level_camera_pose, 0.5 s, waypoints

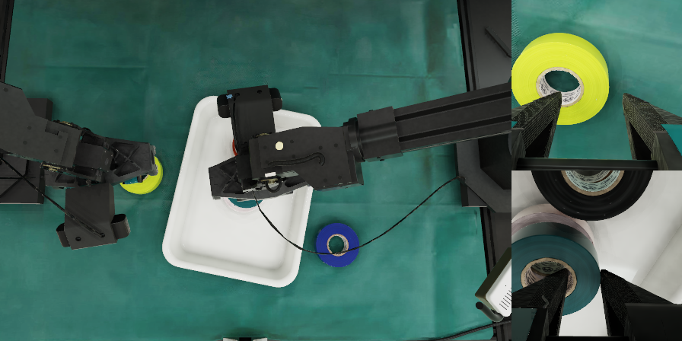R 28 623 78, 1 100 -1, 99 -1 14, 22. L -206 634 97, 1 100 0, -99 1 -15, 43. Camera 676, 3 99 16, 100 -3 0
R507656270501600499599499514022 L448658274501600500401501485043

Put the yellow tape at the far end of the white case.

R507659269499600500599500514010 L448663275500600500401500484043
